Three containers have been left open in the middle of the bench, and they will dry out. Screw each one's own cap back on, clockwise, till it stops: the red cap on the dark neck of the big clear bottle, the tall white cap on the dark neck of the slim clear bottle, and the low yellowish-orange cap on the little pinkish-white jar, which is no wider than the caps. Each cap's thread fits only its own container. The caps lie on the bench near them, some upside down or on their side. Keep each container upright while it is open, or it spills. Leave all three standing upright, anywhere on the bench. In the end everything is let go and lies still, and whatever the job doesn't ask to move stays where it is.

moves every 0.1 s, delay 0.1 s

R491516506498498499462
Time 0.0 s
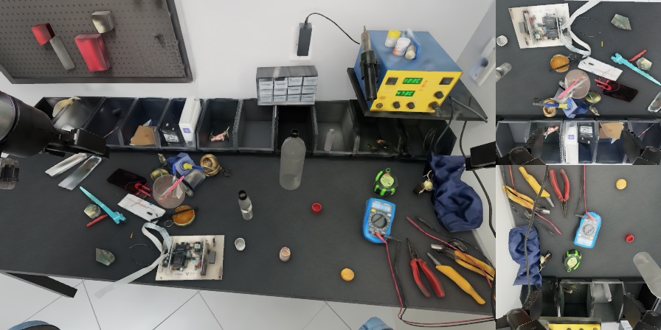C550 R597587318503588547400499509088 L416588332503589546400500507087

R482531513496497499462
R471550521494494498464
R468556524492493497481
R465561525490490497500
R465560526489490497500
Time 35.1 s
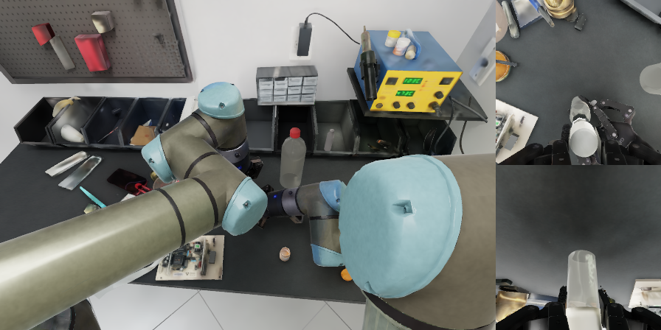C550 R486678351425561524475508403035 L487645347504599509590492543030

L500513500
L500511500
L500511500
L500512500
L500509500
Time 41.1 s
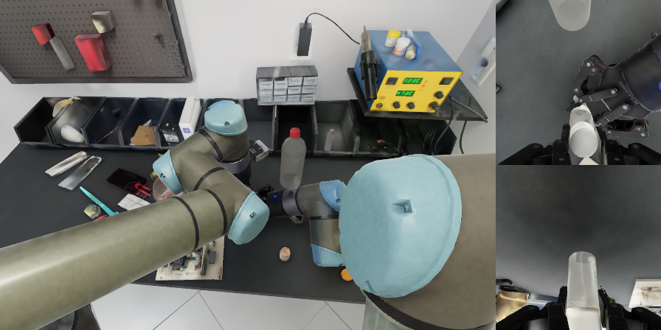C550 R486678351425561524475508403035 L487655348504600509561505421030

hold
L500497500500497499490
L500496500500494499490
L500496500500494499490
L501497500500497499490
L501497501
L502498501
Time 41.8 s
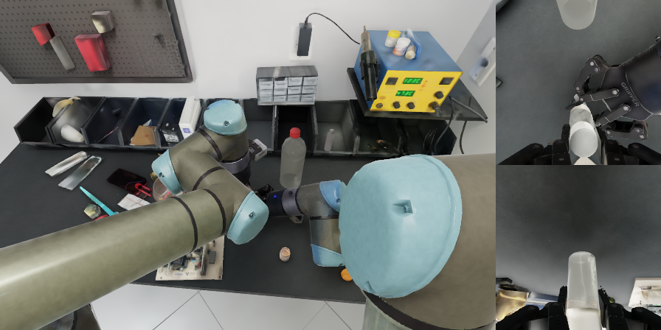C550 R485678351425561524476508403035 L487655348503600509565504424030

L501498501
L502498501
L501498501
L501498501
L501499501501505500490
L501500501501509500490
R500502500 L501501501501513501490
L501501501501511501490
L501501501501515501490
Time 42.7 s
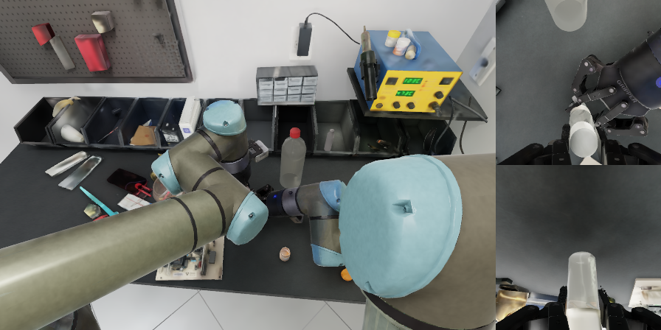C550 R486678351425561524475508403035 L487655348504599509557505418030

L501501500501520501490
L500502500501524502490
L500500500500500500490
L500500500500500500490
hold
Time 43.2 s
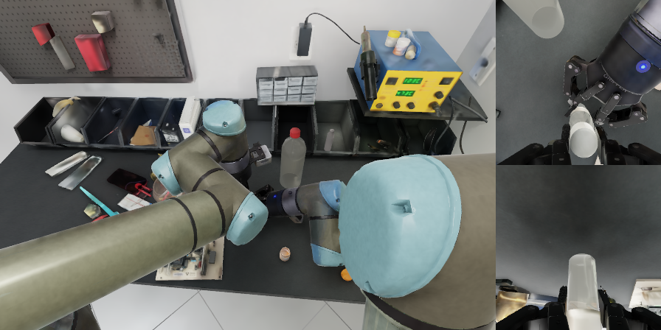C550 R486678351425561524475508403035 L488654348505599510540507409030

L500500500500507501490
hold
hold
hold
hold
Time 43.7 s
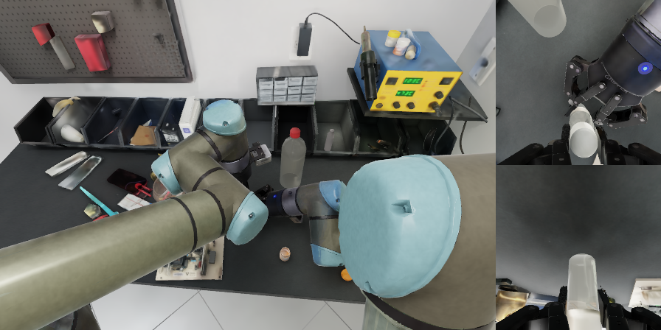C550 R485678351425561524475508403035 L487654348504599509538507408030

L500501500500500500520
R501501499 L500500500500500500520
R501501499499500500529 L500500500500500500520
R500500499500500500529 L500501500500500500512
R509492497500500500529 L499485498499494497500
